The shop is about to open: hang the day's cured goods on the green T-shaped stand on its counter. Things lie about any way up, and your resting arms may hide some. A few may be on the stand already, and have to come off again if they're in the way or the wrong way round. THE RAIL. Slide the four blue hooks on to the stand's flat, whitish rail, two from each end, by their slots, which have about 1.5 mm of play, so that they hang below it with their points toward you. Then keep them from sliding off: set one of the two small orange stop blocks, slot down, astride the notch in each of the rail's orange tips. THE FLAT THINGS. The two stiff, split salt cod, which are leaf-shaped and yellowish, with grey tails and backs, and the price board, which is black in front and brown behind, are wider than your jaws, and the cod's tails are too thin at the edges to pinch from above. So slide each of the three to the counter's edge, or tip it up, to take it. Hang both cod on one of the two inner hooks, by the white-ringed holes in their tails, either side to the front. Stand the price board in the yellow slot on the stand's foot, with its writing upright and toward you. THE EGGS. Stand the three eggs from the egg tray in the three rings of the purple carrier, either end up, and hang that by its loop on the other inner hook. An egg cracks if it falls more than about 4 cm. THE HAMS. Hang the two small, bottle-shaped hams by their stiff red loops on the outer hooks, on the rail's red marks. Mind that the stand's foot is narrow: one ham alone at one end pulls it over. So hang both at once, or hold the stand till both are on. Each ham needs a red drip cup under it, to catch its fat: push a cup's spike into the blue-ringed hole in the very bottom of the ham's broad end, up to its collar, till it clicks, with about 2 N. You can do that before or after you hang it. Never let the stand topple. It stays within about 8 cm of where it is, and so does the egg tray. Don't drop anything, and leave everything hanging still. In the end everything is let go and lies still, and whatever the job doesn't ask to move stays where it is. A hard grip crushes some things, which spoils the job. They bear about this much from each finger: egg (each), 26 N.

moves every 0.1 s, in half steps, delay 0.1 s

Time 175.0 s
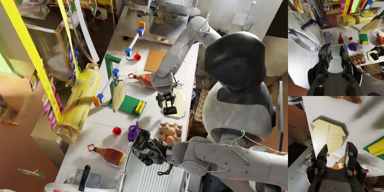C557 R533823443516599501402516494059e567741504 L491734342425557532539500592022e616702307

hold
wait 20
R496526502
R494554502
R501550502e490500487
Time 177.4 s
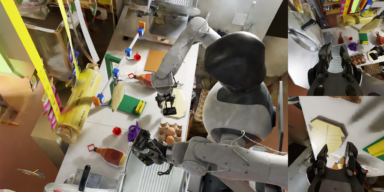C557 R532827443515599501401515494059e566742503 L491734342425557532539500592022e616702307

R504532498e494484485
R502514504
R510508502
R522502499
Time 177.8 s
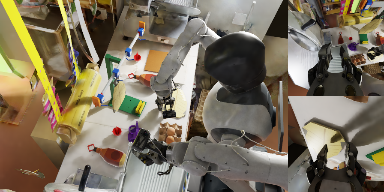C557 R533833443516599501402516494059e565741502 L491734342425557532539500592022e616702307

R528500499500502500500e511476500
R535502496e511472500
R539500498500502500500
R543500494500504500500
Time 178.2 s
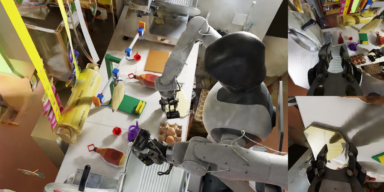C557 R539833442516599501401516496060e567739502 L491734342425557532539500592022e616702307

R543500494
R541500493
R536500493
R533498495499502498500e509486500
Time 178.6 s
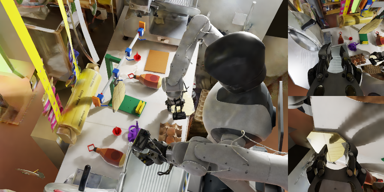C557 R548833441516599501401516497060e569737504 L491734342425557532539500592022e616702307

R533498495e508484499
R517454499
R508410499
R490434498
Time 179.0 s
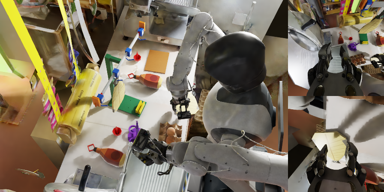C557 R553825440519598501402519499060e572733504 L491734342425557532539500592022e616702307

R490478498
hold
hold
hold
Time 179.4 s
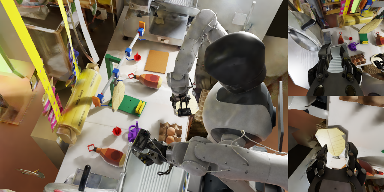C557 R552822440517599500401517498060e574730505 L491734342425557532539500592022e616702307

hold
hold
hold
hold
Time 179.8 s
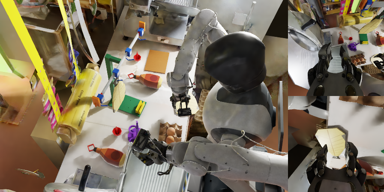C557 R552822440517599500401517498060e574730505 L491734342425557532539500592022e616702307

hold
hold
hold
hold
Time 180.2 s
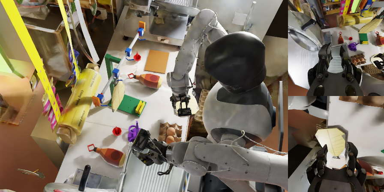C557 R552822440517599500401517498060e574730505 L491734342425557532539500592022e616702307

hold
hold
hold
hold
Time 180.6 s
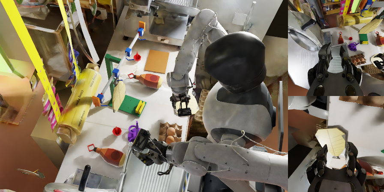C557 R552822440517599500401517498060e574730505 L491734342425557532539500592022e616702307

hold
hold
hold
hold
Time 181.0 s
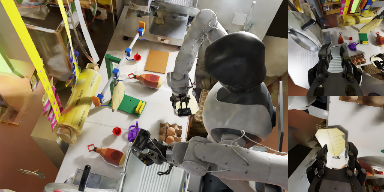C557 R552822440517599500401517498060e574730505 L491734342425557532539500592022e616702307

hold
hold
hold
hold
hold
